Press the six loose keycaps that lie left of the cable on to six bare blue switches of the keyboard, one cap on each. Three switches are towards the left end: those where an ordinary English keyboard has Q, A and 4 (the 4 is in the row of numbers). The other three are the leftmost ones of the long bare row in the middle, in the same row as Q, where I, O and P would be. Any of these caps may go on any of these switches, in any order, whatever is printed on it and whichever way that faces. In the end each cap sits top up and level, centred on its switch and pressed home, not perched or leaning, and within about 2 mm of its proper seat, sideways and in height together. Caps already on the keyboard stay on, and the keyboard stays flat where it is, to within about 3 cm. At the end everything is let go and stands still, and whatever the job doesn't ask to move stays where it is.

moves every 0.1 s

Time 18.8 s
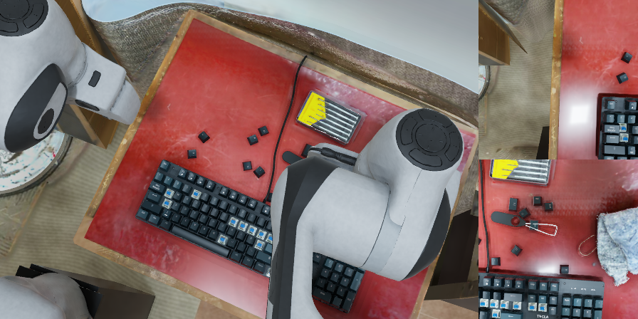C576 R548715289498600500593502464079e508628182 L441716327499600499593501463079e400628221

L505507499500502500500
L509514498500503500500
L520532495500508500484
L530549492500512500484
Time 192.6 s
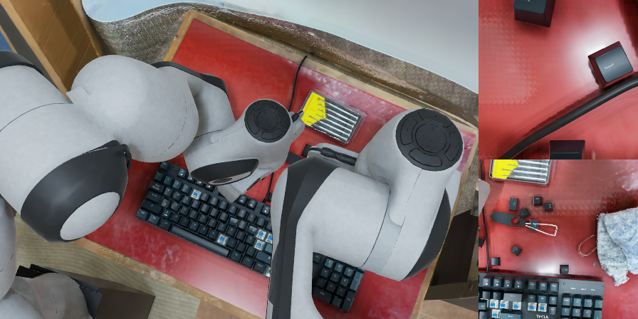C576 R548715289498600500593502464078e508628182 L511785318500600500429500429019e448644291

L499499498
L498501498
L498501498
L499501499
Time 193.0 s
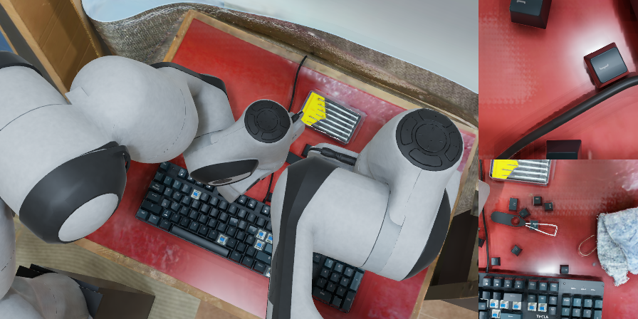C576 R548715289498600500593502464078e508628182 L511785318500600500429500430019e448643291

hold
hold
hold
L498500502500500500507
L496500503500500500507
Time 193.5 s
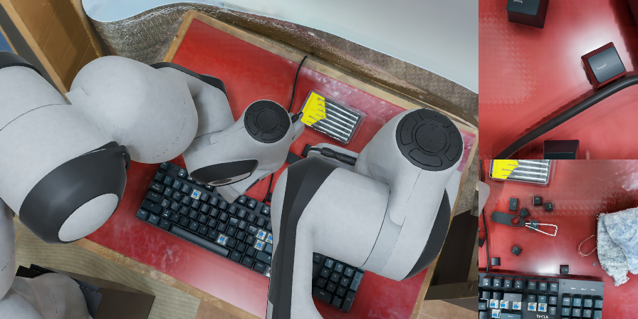C576 R548715289498600500593502464078e508628182 L511785318500600500429500430022e448643291

L493500504500500500506
L491501505
L491502505
L492504504
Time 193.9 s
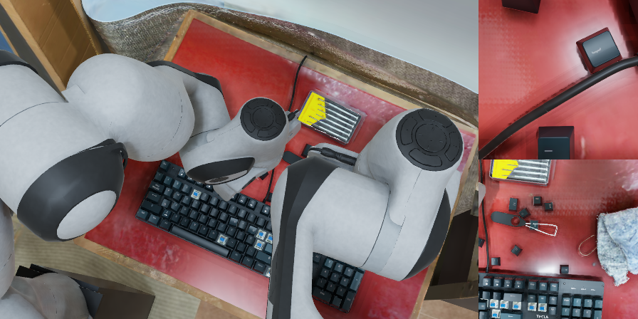C576 R548715289498600500593502464078e508628182 L509785319499600500429499430024e447643291

L495505503
L498506502
L499506502
L500506502
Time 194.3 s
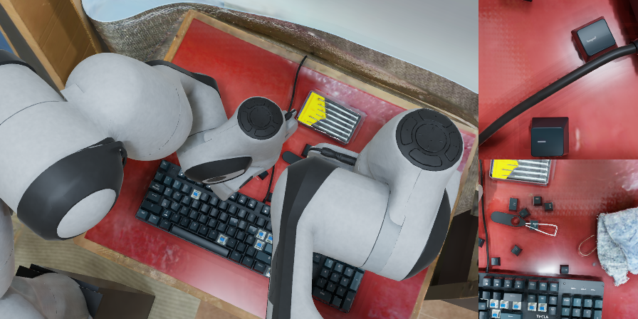C576 R548715289498600500593502464078e508628182 L508786319499600499429499430024e447643292

L501506502
L501506502
L501506502
L501506502
L501506501
L502506500
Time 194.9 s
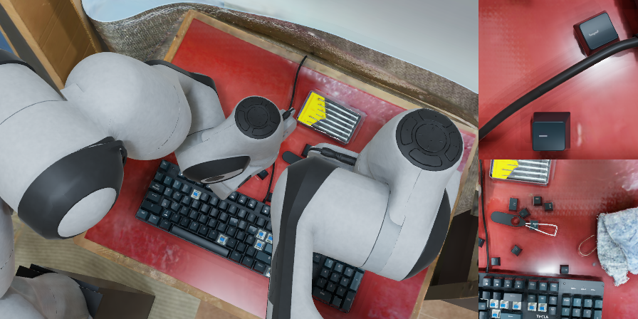C576 R548715289498600500593502464078e508628182 L507786319500600500429500429024e447643292

L502505500
L502504500
L502502501
L503500502
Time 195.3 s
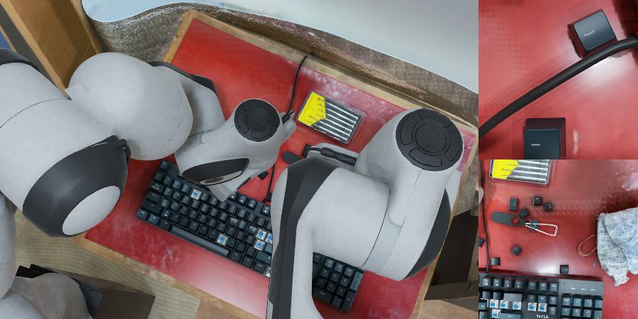C576 R548715289498600500593502464078e508628182 L507788319500600500428500430024e448644292

L503499502
L503499502
L502499502
hold
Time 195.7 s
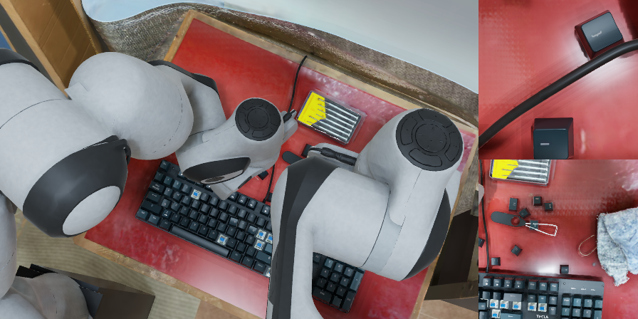C576 R548715289498600500593502464078e508628182 L508787319500600500428500430024e448644292

hold
hold
hold
L501501497
